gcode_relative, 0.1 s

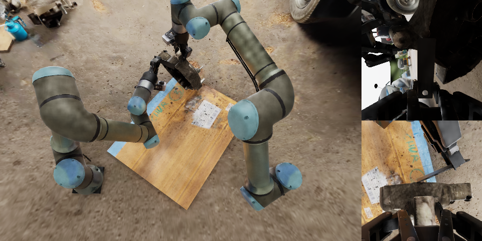R 566 1 328, 0 0 -100, 77 64 0, 49. L 554 116 297, 96 -24 -15, -12 14 -98, 31. Camera -142 3 1117, 41 -1 -91, 1 -100 1

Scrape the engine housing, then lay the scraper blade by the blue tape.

T1 G91 G1 X0.0 Y0.0 Z0.0 A0.0 B0.0 C0.0 S11.7
T2 G91 G1 X-3.5 Y-3.9 Z0.3 A0.0 B0.0 C0.0 S0.5
